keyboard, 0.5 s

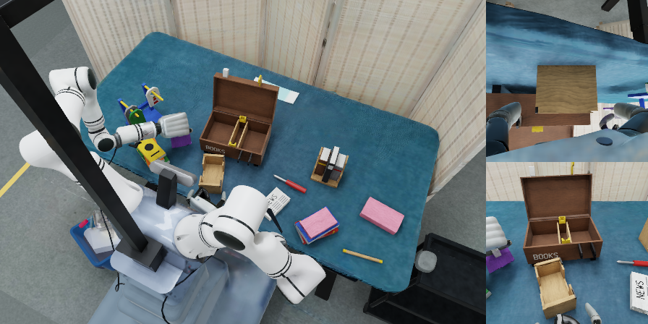R -112 1092 549, 7 50 86, -100 0 8, 97, tips -5 69 144, -12 154 151, -15 87 76, -34 78 72, -51 80 66. L -234 1086 808, 0 93 37, 98 -8 19, 17, tips 1 95 119, 21 115 147, 21 87 84, 37 78 73, 54 80 67. Camera 1155, 1 85 53, 100 -1 0

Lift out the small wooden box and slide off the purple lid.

R> z7 L> d3 f30 w13 k1 j3 x17
